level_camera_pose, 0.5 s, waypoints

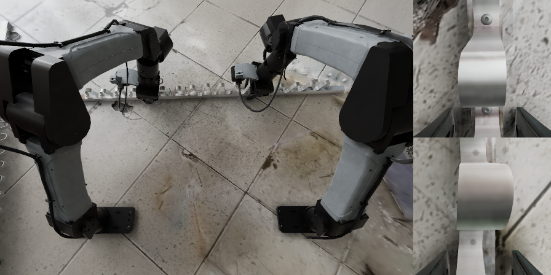R 144 529 340, -31 95 -2, -4 1 100, 46. L -217 533 327, -31 95 -1, -2 0 100, 46. Camera 547, -1 95 30, 100 1 0
R536632335469595498496501600046 L446633332469595499498500600046

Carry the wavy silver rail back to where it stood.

R536632335469595498496501600026 L446633332470595499497500600026
